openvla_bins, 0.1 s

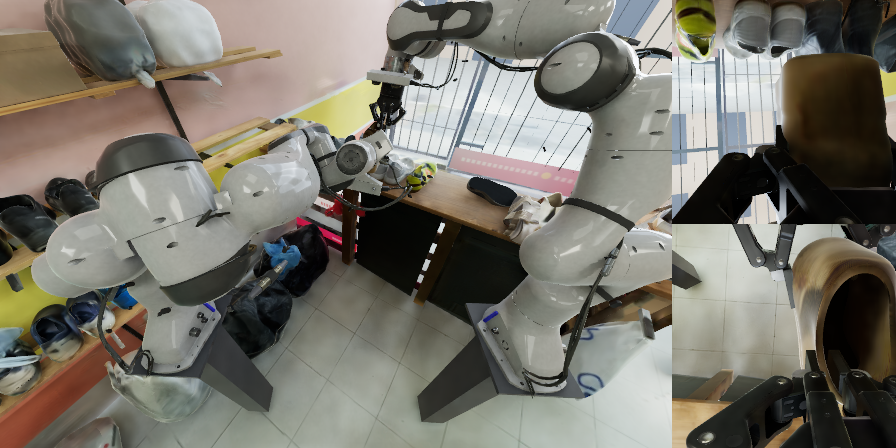R 164 -324 843, -15 86 49, -86 -35 36, 12. L 120 -243 851, 25 -29 92, -95 -25 18, 61. Camera 716, -2 -72 -69

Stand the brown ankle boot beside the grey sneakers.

129 130 127 127 129 127 103 128 128 128 128 128 128 59
